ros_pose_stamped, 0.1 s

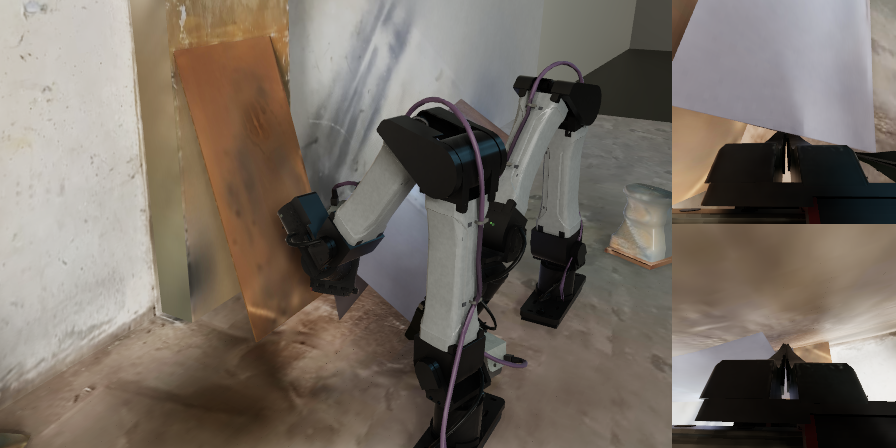R 155 39 22, 46 9 -89, 17 97 19, 0. L 301 30 69, 28 -83 -48, -95 -30 -4, 0. Camera -260 922 631, 50 -78 -39, -84 -54 -1
right_pose: {position: {x: 0.1554, y: 0.0387, z: 0.0216}, orientation: {x: 0.106, y: 0.965, z: 0.072, w: 0.228}}
right_gripper: {position: 0.0000}
left_pose: {position: {x: 0.3005, y: 0.0299, z: 0.0688}, orientation: {x: 0.688, y: -0.517, z: 0.420, w: 0.288}}
left_gripper: {position: 0.0000}

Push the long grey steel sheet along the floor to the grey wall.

right_pose: {position: {x: 0.1569, y: 0.0050, z: 0.0173}, orientation: {x: 0.124, y: 0.964, z: 0.027, w: 0.233}}
left_pose: {position: {x: 0.3053, y: 0.0055, z: 0.0915}, orientation: {x: 0.642, y: -0.537, z: 0.456, w: 0.302}}
